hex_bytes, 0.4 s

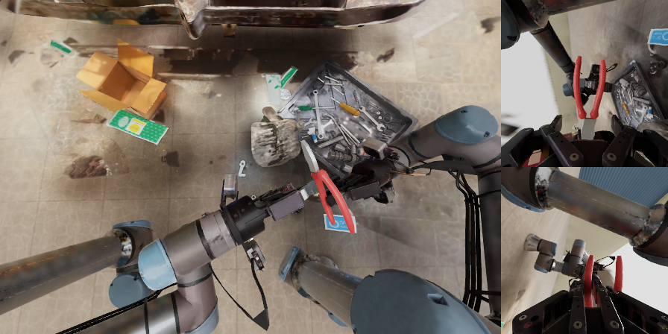R 172 428 -6, -87 -18 -45, 28 -94 -17, 19. L 103 378 22, 87 17 45, -21 98 4, 87. Camera 814, -2 99 16, 100 2 0

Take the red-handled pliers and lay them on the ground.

8057F982A800800800FFF80181182F80080080028E
